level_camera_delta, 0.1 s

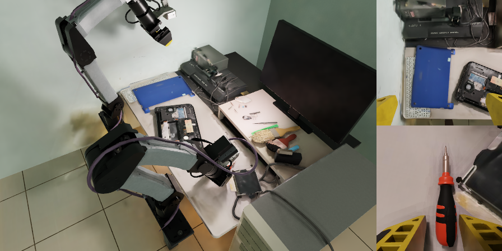R 108 766 480, 35 86 37, 72 1 -70, 36. L -109 484 924, 41 88 25, 54 -1 -84, 94. Camera 787, -1 73 68, 100 1 0

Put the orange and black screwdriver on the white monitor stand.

R504503499500503499496
